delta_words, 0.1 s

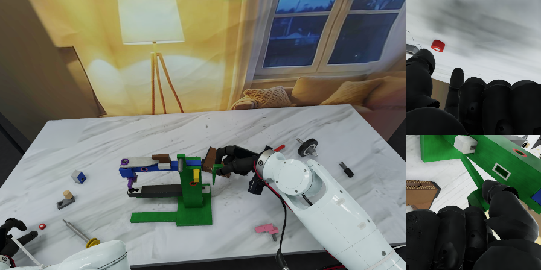R 33 526 400, -96 29 -7, -2 -30 -95, 12, tips 21 -134 197, 28 -139 193, -1 -111 118, 8 -116 107, 22 -114 97. L -543 669 270, 30 64 71, -94 5 35, 33, tips -16 135 199, -6 166 192, -10 125 107, -2 127 93, 8 125 80. Camera 704, -1 70 72, 100 2 0

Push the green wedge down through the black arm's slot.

R left 2 up 4 tipnear 2 cw 2 tipleft 2 close 12t500500500i500500500 L right 0 tipaway 0 close 1t500500500
